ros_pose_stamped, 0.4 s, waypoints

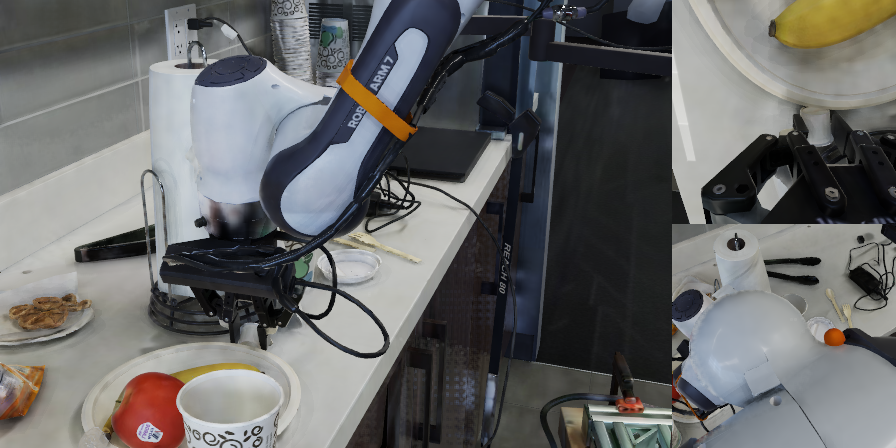R 494 -186 21, 3 -23 -97, 99 -10 5, 34. Camera 307 683 502, 9 -93 -36, -100 -10 0
pose: {position: {x: 0.4941, y: -0.1865, z: 0.0207}, orientation: {x: 0.740, y: 0.662, z: -0.067, w: 0.094}}
gripper: {position: 0.0339}

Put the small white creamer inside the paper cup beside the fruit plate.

pose: {position: {x: 0.4931, y: -0.1850, z: 0.0242}, orientation: {x: 0.740, y: 0.663, z: -0.066, w: 0.094}}
gripper: {position: 0.0001}
